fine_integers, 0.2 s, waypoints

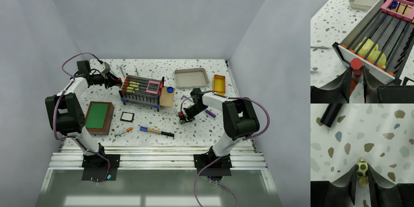R 227 -152 23, -25 66 -71, 94 35 -1, 19. L 428 226 173, 36 -90 -24, -93 -37 -1, 17. Camera -113 11 860, 49 0 -87, 0 -100 0
22659,-15225,2268,-13972,-19967,-5674,1853,42764,22588,17259,16896,-11636,13287,1669

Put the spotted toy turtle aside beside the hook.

22695,-15218,2264,-14099,-19936,-5740,0,42773,22631,16373,16919,-11556,13173,0
